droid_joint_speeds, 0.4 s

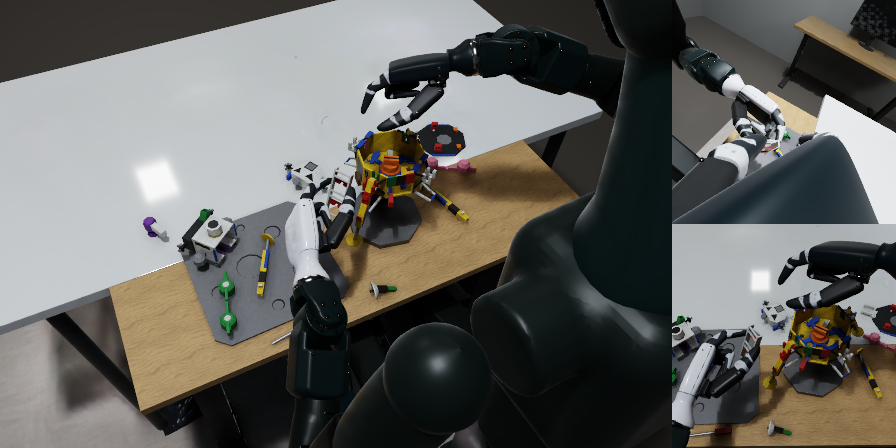R joints -71 -41 46 -12 10 18 31, 429 35 338, -16 88 -44, 88 33 35, 29, tips -30 56 214, -22 101 207, -28 67 143, -46 80 131, -69 89 130. L joints -7 21 -19 -28 2 19 12, 415 95 231, 54 -82 18, 83 55 1, 31, tips 7 67 219, 1 118 214, 16 73 153, 34 84 140, 58 94 142. Camera -140 383 901, 56 -28 -78, -45 -89 0

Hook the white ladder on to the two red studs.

[-0.06, -0.30, 0.26, -0.40, -0.32, 0.17, -0.12, 0.73, 0.000, 0.000, 0.000, 0.000, 0.000, 0.000, 0.000, 0.000, 0.000, 0.000, 0.000, 0.000, 0.000, 0.000, 0.000, 0.00, -0.14, -0.23, 0.08, 0.24, 0.21, 0.05, 1.00, 0.000, 0.000, 0.000, 0.000, 0.000, 0.000, 0.000, 0.000, 0.000, 0.000, 0.000, 0.000, 0.000, 0.000, 0.000]
